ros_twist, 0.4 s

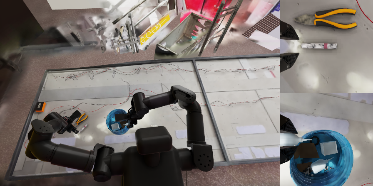R 278 128 170, 1 27 -96, 99 10 3, 27. L 278 576 55, 0 0 -100, -67 -75 0, 28. Camera -21 60 1229, 48 -3 -88, -5 -100 1

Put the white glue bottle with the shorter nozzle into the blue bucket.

right_twist: {linear: {x: 0.082, y: 0.085, z: 0.001}, angular: {x: 0.16, y: 0.05, z: -0.33}}
right_gripper: {position: 0.000}
left_twist: {linear: {x: 0.000, y: 0.000, z: 0.000}, angular: {x: 0.00, y: 0.00, z: 0.00}}
left_gripper: {position: 0.028}
